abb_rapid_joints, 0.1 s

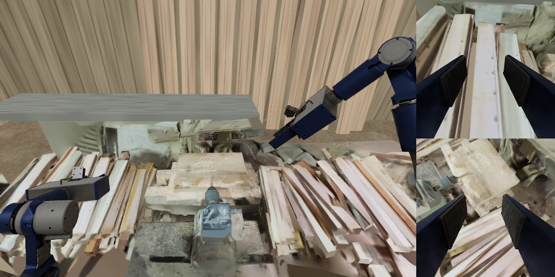R joints -19 70 74 -78 62 113 -27, 598 -204 188, 29 49 -82, 87 -50 1, 42. L joints -96 -112 116 -137 42 89 -6, 578 364 45, 85 14 -51, 16 -99 0, 46. Torso joints 323. Base. Camera 108 0 494, 85 0 -53, 0 -100 1
T_ROB_R: MoveAbsJ [-19.4,69.8,73.9,-78.4,62.0,113.3,-26.7], vmax, fine, tool0;
T_ROB_R: g_MoveTo 41.6;
T_ROB_L: MoveAbsJ [-95.7,-111.7,116.3,-137.1,41.5,89.5,-5.7], vmax, fine, tool0;
T_ROB_L: g_MoveTo 45.7;
Set_torso [323.1];
Set_base [0.0,0.0,0.0];

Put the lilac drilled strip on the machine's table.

T_ROB_R: g_MoveTo 41.4;
T_ROB_L: MoveAbsJ [-95.3,-111.8,116.3,-136.9,41.6,88.9,-5.9], vmax, fine, tool0;
T_ROB_L: g_MoveTo 45.8;
